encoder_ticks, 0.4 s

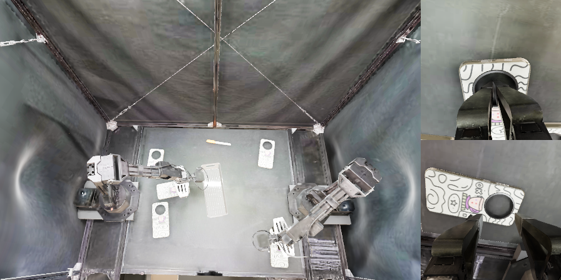R joints 42 -14 47 0 55 29, -161 -292 79, -1 1 -100, 98 22 -1, 40. L joints 14 10 36 0 43 1, 80 158 17, 0 -1 -100, -97 -24 0, 0. Camera -228 10 1255, 42 1 -91, 2 -100 0
2522,1893,2584,2054,2677,2380,40,2211,2162,2458,2045,2536,2054,0

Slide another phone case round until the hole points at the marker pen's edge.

2467,1821,2660,2055,2691,2492,41,2278,2215,2367,2048,2574,2050,0
